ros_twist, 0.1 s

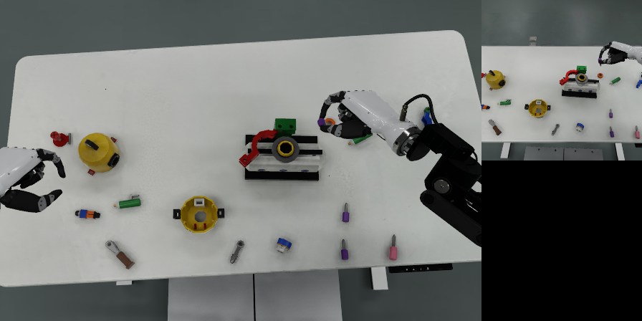R 470 -127 202, -1 87 -50, 100 6 7, 13, tips -41 131 186, -46 166 204, -49 122 151, -69 128 142, -89 134 133. L 349 346 220, -1 -65 -76, 99 -12 9, 21, tips 37 100 198, 41 157 210, 44 111 155, 65 115 148, 87 119 142. Camera 158 27 959, 30 0 -95, 0 -100 0

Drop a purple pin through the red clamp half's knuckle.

right_twist: {linear: {x: 0.005, y: 0.035, z: -0.012}, angular: {x: 0.14, y: 0.05, z: 0.01}}
right_gripper: {position: 0.000}
right_thumb: {thumb_x: 0.000, thumb_y: 0.000, thumb_z: 0.000}
right_index: {index_x: 0.000, index_y: 0.000, index_z: 0.000}
right_middle: {middle_x: 0.000, middle_y: 0.000, middle_z: 0.000}
right_ring: {ring_x: 0.000, ring_y: 0.000, ring_z: 0.000}
right_little: {little_x: 0.000, little_y: 0.000, little_z: 0.000}
left_twist: {linear: {x: 0.000, y: 0.000, z: 0.000}, angular: {x: 0.00, y: 0.00, z: 0.00}}
left_gripper: {position: 0.025}
left_thumb: {thumb_x: 0.000, thumb_y: 0.000, thumb_z: 0.000}
left_index: {index_x: 0.000, index_y: 0.000, index_z: 0.000}
left_middle: {middle_x: 0.000, middle_y: 0.000, middle_z: 0.000}
left_ring: {ring_x: 0.000, ring_y: 0.000, ring_z: 0.000}
left_little: {little_x: 0.000, little_y: 0.000, little_z: 0.000}
